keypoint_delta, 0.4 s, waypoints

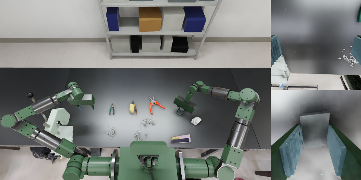R 335 1180 515, -10 98 -14, 80 0 -60, 30. L -373 1024 489, -1 100 0, 100 1 2, 86. Camera 1206, -2 85 52, 100 2 0

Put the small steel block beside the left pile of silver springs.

R501454499523499483475499518 L500500500500500500500500500
